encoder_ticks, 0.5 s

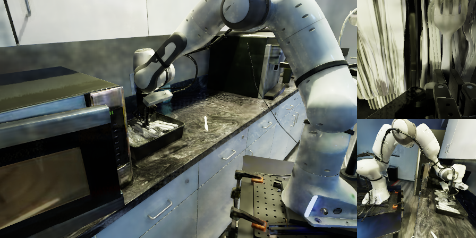R joints -21 34 1 -100 -6 141 11, 652 -241 70, 8 -7 -99, 47 88 -3, 11. Camera 233 617 509, 26 -88 -40, -96 -28 -1
1808,2437,2063,910,1979,3649,2177,11

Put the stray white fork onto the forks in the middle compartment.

1796,2458,2079,938,1994,3627,2148,2
